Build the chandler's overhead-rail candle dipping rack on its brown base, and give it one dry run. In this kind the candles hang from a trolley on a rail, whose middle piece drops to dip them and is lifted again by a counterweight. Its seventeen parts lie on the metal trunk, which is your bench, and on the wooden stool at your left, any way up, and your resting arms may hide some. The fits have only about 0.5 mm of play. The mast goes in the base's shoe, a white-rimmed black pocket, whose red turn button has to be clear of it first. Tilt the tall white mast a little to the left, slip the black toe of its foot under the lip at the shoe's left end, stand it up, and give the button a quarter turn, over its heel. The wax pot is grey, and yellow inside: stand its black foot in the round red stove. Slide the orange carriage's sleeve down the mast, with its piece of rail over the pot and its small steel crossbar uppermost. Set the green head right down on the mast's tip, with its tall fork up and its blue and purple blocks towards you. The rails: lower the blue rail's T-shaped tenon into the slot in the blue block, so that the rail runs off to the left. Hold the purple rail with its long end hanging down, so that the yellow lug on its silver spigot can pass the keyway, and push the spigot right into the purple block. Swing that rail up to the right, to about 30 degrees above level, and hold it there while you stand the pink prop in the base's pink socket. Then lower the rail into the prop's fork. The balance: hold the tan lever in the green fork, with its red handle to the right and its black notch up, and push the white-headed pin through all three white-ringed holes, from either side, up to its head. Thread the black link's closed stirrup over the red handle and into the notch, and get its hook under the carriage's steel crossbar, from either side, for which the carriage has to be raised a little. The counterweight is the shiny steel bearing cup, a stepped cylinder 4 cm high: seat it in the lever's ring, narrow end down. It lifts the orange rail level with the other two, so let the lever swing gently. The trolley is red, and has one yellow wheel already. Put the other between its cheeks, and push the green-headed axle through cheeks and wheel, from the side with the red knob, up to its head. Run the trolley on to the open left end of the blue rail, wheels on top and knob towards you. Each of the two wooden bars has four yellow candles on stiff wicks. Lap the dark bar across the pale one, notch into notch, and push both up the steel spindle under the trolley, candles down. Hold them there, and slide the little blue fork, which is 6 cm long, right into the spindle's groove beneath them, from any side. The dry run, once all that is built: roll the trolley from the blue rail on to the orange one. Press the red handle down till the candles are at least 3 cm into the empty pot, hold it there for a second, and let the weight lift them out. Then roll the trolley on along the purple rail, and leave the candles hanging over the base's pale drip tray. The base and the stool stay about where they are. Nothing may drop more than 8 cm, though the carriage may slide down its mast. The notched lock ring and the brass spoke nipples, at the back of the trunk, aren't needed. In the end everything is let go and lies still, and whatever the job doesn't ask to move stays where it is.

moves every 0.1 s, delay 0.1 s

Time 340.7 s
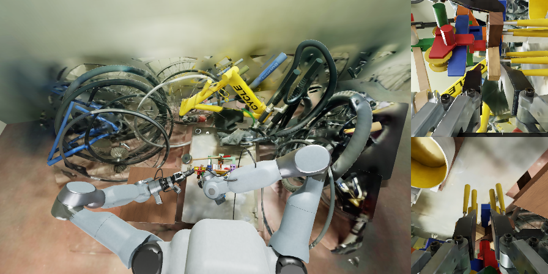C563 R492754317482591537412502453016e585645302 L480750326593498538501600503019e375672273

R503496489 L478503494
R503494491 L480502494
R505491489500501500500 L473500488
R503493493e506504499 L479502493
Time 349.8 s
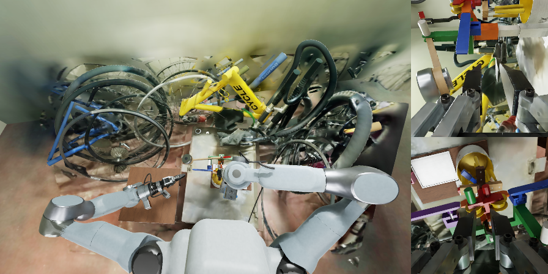C563 R517723315493595530404486522016e609631279 L468751321592499539500600502019e370672262

R502474509498518500500e484473489
R502477509498518501500e483470486
R505479511499519500500
R505483509498520500500
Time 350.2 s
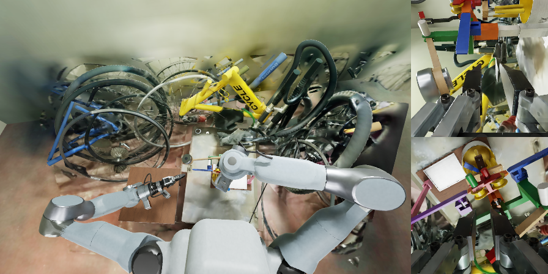C563 R519713318502597526415488551016e602620275 L468751321592499539500600502019e370672262

R502486507497519501500e482478490
R502489507497518501500e481476487
R505488510498519500500
R504491508496519502500
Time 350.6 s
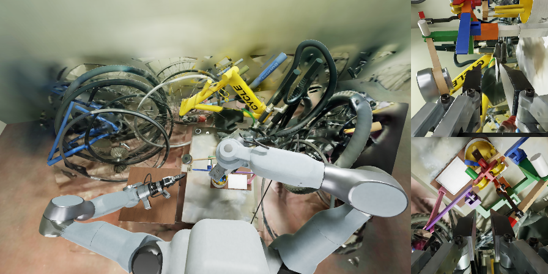C563 R520709319507598520429490570016e597614272 L468751321592499539500600502019e370672262

R503492507494518503500e486486492
R503492507493517504500e485484489
R506490511495517504500
R506492511495517506500
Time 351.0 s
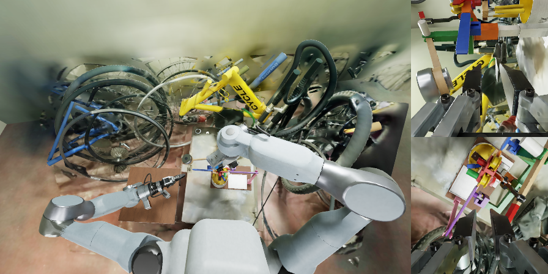C563 R522706321506599509450495586016e593610270 L468751321592499539500600502019e370672262

R504494509494517508500e502497493
R503496509495516510500e504496490
R505496513498515510500
R505499511498515511500
